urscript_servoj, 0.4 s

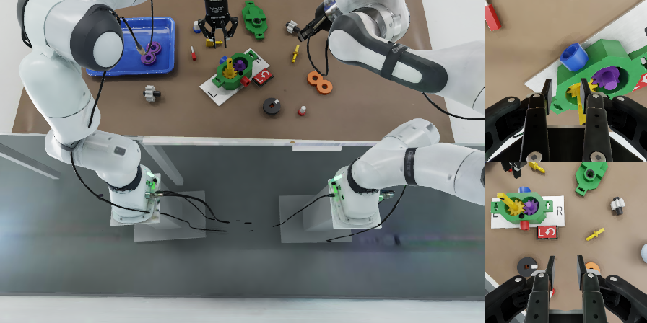R joints 35 -41 -5 -151 2 135 -11, 367 -177 263, 30 29 -91, 66 -75 -2, 30. L joints -17 14 -20 -105 -6 104 -35, 447 91 118, -33 -3 -94, 8 -100 1, 34. Camera -281 14 1001, 31 -1 -95, 1 -100 1
servoj([0.6028, -0.7212, -0.0864, -2.6395, 0.0406, 2.3580, -0.1939]) # right
rq_move(170) # right
servoj([-0.2983, 0.2507, -0.3563, -1.8345, -0.1091, 1.8234, -0.6175]) # left
rq_move(156) # left

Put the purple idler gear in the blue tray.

rq_move(167) # right
servoj([-0.3661, 0.2486, -0.3833, -1.8280, -0.0903, 1.8797, -0.7486]) # left
rq_move(158) # left
